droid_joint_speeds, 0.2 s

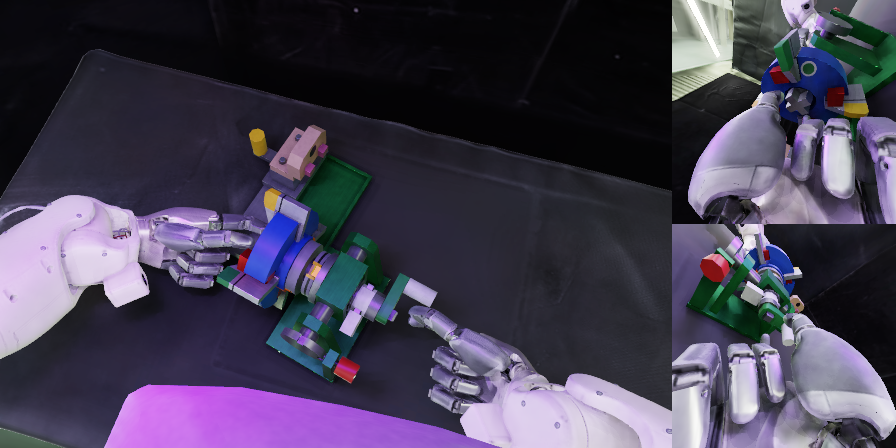R joints 85 -60 -29 116 24 -23 -5, 371 -52 112, 29 96 -7, -3 9 100, 38, tips -47 -69 201, -43 -115 201, -21 -75 99, -2 -79 92, 15 -87 82. L joints 34 -49 39 70 -20 44 -14, 421 169 102, -16 -97 18, 44 -23 -87, 52, tips -52 67 200, -51 130 201, -20 75 102, 0 77 96, 19 83 84. Camera 187 3 796, 38 9 -92, 24 -97 0

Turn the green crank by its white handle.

[0.00, 0.00, 0.00, -0.01, 0.00, 0.01, 0.00, 0.58, 0.000, 0.000, 0.000, 0.000, 0.000, 0.000, 0.000, 0.000, 0.000, 0.000, 0.000, 0.000, 0.000, 0.000, 0.000, 0.01, -0.02, 0.01, -0.05, 0.01, 0.06, 0.00, 0.43, 0.000, 0.000, 0.000, 0.000, 0.000, 0.000, 0.000, 0.000, 0.000, 0.000, 0.000, 0.000, 0.000, 0.000, 0.000]
